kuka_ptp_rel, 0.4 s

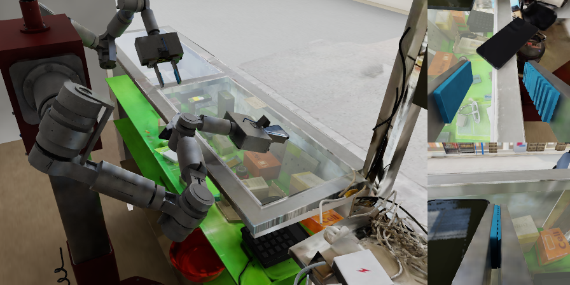R joints 145 -75 11 94 -10 -83 -96, 571 -239 255, 92 -10 -38, -11 -99 0, 0. L joints -137 -68 128 -116 -78 86 20, 367 114 340, 0 -74 -67, -100 1 -1, 50. Camera -28 -1008 841, 38 76 -53, 90 -44 0

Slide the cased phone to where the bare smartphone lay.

R: PTP_REL {A1 3.13, A2 7.65, A3 -1.52, A4 -0.10, A5 7.62, A6 27.00, A7 -8.34}
L: PTP_REL {A1 0.03, A2 -0.11, A3 0.09, A4 -0.13, A5 0.21, A6 -0.11, A7 -0.06}
L: GRIP(49.7)
